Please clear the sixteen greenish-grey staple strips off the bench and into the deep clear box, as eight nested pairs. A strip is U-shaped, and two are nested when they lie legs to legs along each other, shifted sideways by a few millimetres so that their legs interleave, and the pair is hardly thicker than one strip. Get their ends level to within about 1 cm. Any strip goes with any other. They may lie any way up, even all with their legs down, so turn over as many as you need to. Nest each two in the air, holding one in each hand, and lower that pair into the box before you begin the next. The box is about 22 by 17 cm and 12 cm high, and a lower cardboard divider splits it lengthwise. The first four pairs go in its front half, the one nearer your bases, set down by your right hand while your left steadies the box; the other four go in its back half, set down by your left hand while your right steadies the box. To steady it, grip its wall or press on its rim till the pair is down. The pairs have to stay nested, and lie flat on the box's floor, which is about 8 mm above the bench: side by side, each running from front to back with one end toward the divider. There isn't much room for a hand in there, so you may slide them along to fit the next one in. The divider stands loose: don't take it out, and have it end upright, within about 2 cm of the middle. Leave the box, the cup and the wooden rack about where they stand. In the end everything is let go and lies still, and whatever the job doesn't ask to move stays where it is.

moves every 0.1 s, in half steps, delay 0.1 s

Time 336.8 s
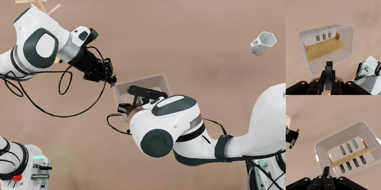C570 R491704313483583552596526489000e608595271 L472701337559578480581443514016e363590274

R570530497514510486500 L564560531513498560490
R568530497514510486500 L564558535515498558490
R566530497514508486500 L562558535517498560490
R564532499514508486500 L558560531515498560490
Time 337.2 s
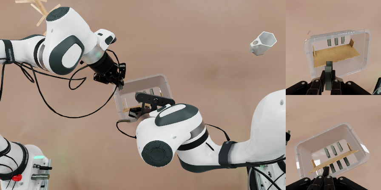C570 R503711313496582556598515486000e608595270 L478709337536592484593467515016e376590279

R562534503516508486500 L558560529515498560490
R554536509516508486500 L554560529515498558490
R542536513516508488500 L548556529515498552490e654542500
R528534514514506492500 L544548529515500546490e640544492
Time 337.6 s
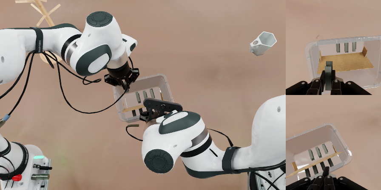C570 R514717312507580559598505483000e608595270 L482716337511599488598492518016e392592281

R512534520514506496500 L534542530516502536490e622542484
R498530522512504498500 L528534532516504530490
R490528524512504500500 L522528530516504524490
R486524524510504502500 L518522528514504520490
